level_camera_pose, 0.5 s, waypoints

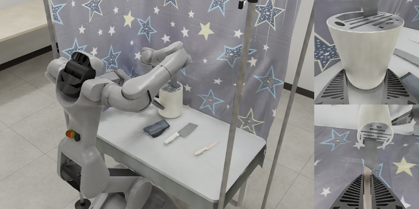R 104 982 1843, 46 53 71, -85 2 53, 19. L 29 1265 1869, 78 62 7, 9 0 -100, 112. Camera 1345, 0 56 83, 100 0 0
R526746711546553571415502553019 L507816717578562507509500400112

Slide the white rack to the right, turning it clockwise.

R526764710549554569416508553014 L507816717579561507509501400111
